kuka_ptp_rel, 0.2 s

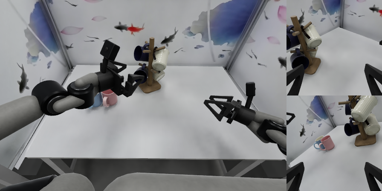R joints 34 28 35 -144 52 43 -51, 440 -173 215, 61 79 -3, 71 -56 -43, 89. L joints 51 95 72 -149 96 8 -5, 461 115 315, 70 -69 -20, -70 -71 -1, 89. Torso joints 601. Base. Camera 66 65 592, 72 2 -70, 4 -100 1

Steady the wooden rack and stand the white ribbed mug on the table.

R: GRIP(89.7)
SET_base({forward 9.7, left 0.0, turn_left 0.00})
